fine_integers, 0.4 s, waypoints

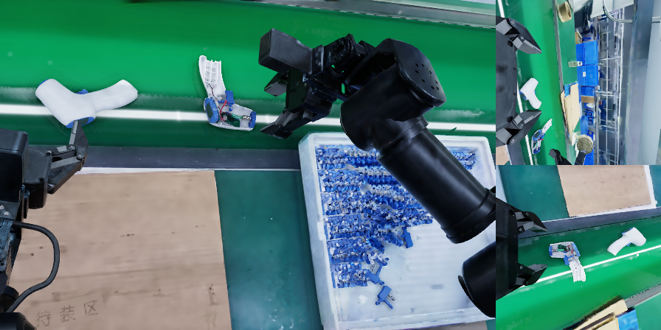R 527 -151 64, 5 30 -95, 98 -21 -1, 70. L 455 222 192, 95 -16 -28, -16 -99 1, 107. Camera 163 196 856, 30 -33 -89, -10 -94 32
52701,-15073,6380,-22729,-18310,-3410,7043,45488,22234,19215,24289,-1955,18153,10660

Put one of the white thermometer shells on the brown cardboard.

53926,-12938,126,-22582,-18687,-3078,6964,45488,22234,19215,24289,-1955,18153,10660
